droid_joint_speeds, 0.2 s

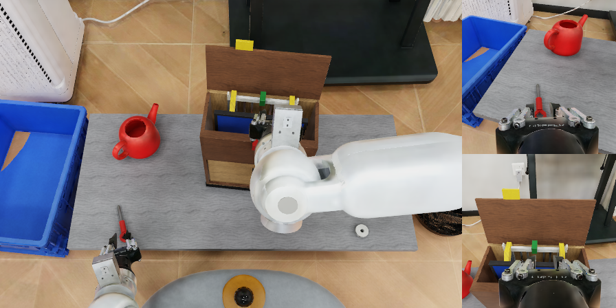R joints 32 58 -74 125 128 13 87, 507 -57 530, 78 -5 -63, -8 -100 -1, 30. L joints 103 -68 -24 -123 -37 25 -37, 340 293 238, 71 20 -68, 28 -96 1, 27. Camera 84 27 1233, 43 0 -90, 0 -100 0

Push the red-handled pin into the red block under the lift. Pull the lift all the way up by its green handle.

[0.07, 0.17, -0.13, -0.08, -0.02, 0.18, 0.02, 0.71, 0.00, 0.00, 0.02, 0.02, -0.02, 0.03, -0.03, 0.75]
